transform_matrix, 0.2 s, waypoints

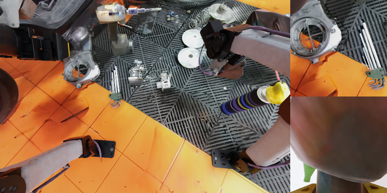R 445 -308 130, 35 -82 -45, 83 49 -25, 37. L 279 357 311, 49 2 -87, 1 -100 -1, 94. Camera 78 61 563, 31 6 -95, 7 -100 -3
right matrix: -0.424 0.834 0.354 0.445 0.289 0.495 -0.820 -0.308 -0.858 -0.245 -0.450 0.130; gripper: 0.037
left matrix: 0.872 0.011 0.489 0.279 0.004 -1.000 0.015 0.357 0.489 -0.012 -0.872 0.311; gripper: 0.094

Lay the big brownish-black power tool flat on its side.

right matrix: -0.469 0.803 0.368 0.434 0.239 0.517 -0.822 -0.298 -0.850 -0.297 -0.435 0.180; gripper: 0.001
